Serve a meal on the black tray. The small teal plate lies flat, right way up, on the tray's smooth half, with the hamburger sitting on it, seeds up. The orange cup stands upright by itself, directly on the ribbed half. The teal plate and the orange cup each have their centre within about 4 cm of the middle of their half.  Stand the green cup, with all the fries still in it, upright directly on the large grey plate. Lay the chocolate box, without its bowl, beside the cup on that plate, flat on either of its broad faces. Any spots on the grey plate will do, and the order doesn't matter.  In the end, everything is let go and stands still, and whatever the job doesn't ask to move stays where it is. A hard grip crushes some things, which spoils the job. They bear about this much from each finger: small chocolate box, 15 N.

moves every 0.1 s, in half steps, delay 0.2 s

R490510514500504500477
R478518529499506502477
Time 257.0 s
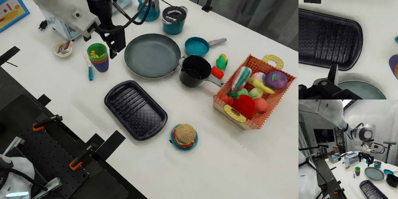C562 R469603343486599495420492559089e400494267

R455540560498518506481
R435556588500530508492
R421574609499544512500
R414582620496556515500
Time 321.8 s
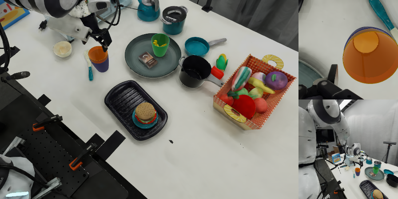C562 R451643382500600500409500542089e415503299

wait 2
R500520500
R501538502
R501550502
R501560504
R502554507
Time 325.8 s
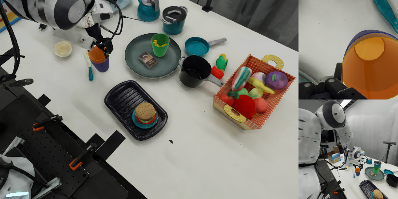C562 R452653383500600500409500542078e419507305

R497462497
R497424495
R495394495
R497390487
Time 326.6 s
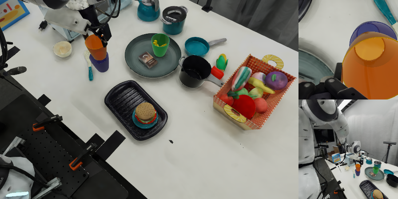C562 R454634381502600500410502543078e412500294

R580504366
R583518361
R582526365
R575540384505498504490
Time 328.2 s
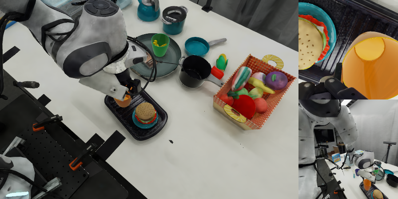C562 R478654339500600498410500543078e422501290

R516512517
R516512517
R516512517
R513512514
R510510509
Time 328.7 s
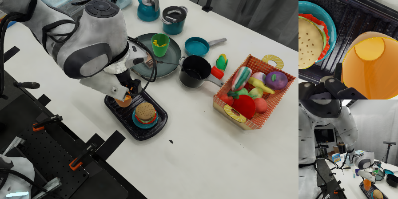C562 R479655340500600499410500543078e423502291

R505506505
hold
hold
R499496498
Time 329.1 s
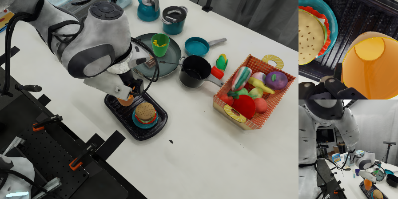C562 R480656341499600500409500542078e424503293

R499496498
R499496498
R499496498
R496496499
R496496499
R496496499
R499496498
R499496498
R499496498
R497498497
R497498497
R497500497
R497500497
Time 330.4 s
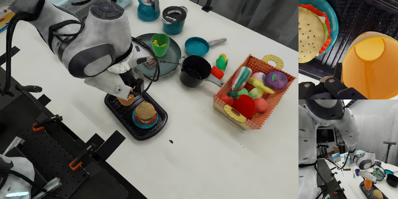C562 R481656341500600500409500542078e424503293

R497500497500502500514
R497498497500502500511
R499498498500502500511
R500498500500502500505
R500484500
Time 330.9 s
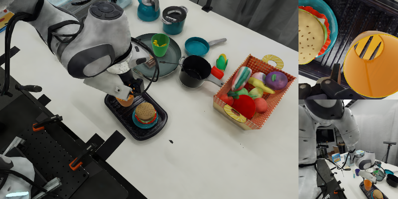C562 R480656341500600500409500542089e424503292

R500468500
R502434501
R500404500
R508382508
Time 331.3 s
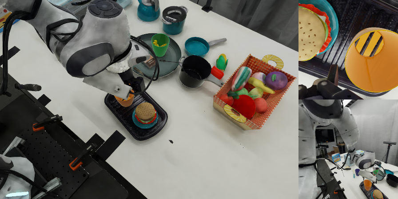C562 R481653341500600501409500542089e421501290

R517374515
R522390518
R526412519
R520450512494500500500
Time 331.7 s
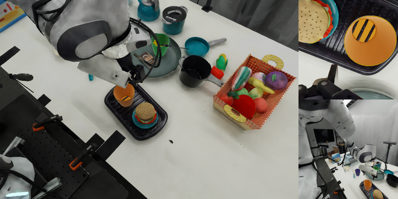C562 R482636344500600503410499543089e414497283

R515478504492500500500
R511496499492500500500
R507502498491500502500
R507502498493500502500
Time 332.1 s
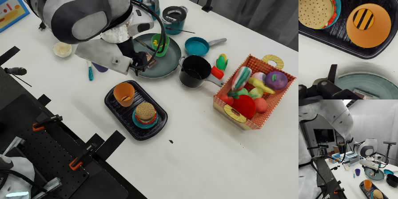C562 R483629346501600503410499543089e411496279

R509502498493500502500
R510502501494500500500
R510504503
R505506505
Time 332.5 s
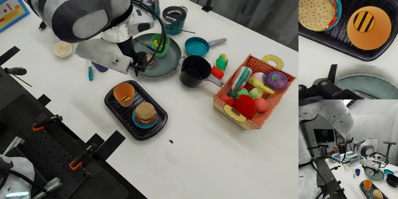C562 R484629345500600501410500543089e411496279

R501506504
R499504504
hold
hold
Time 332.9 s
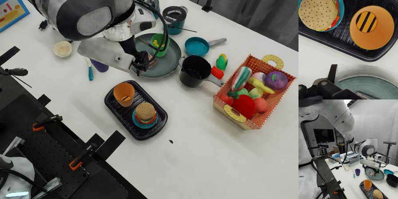C562 R484630345500600500410500543089e412496280

hold
hold
hold
hold
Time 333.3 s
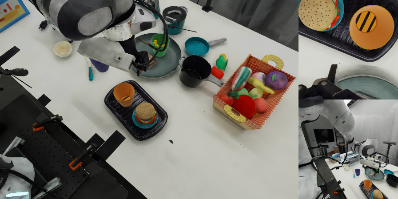C562 R484630346500600500410500543089e412496281

hold
hold
hold
hold
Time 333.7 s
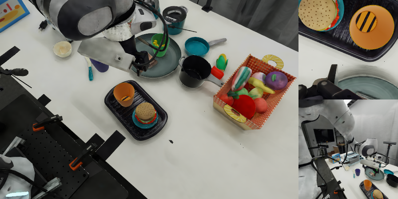C562 R484630346500600500410500543089e412496281

hold
hold
hold
hold
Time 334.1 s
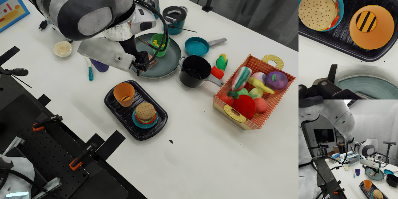C562 R484630346500600500410500543089e412496281

done
